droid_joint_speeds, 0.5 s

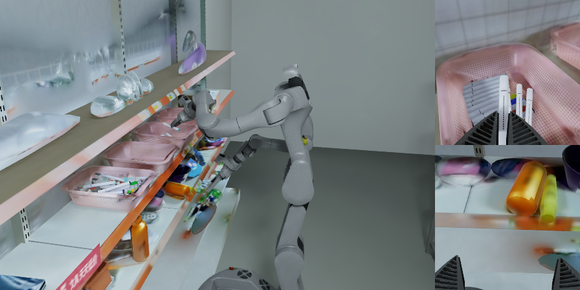R joints -103 0 0 -130 0 -56 0, 284 -226 -230, 65 0 -76, 0 -100 0, 119. L joints 4 6 66 -90 -99 43 62, 505 -235 134, 68 -41 -60, -52 -86 0, 12. Base. Camera -172 1832 803, 18 -92 -34, -98 -20 0

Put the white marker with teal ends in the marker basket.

[0.00, 0.00, 0.00, 0.00, 0.00, 0.00, 0.00, 0.01, -0.01, -0.48, 0.16, 0.87, 0.20, -0.28, -0.09, 1.00, 0.000, 0.000, 0.000]
